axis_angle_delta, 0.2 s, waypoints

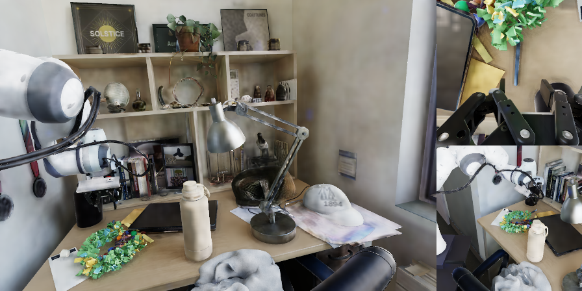R 598 398 102, 11 15 -98, -67 74 3, 54. Camera 59 -393 489, 89 42 -19, 42 -91 -7

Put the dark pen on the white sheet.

position: 0.3 0.6 -0.5; rotation: -0.21 -0.97 0.15 2.2; gripper: 5.4
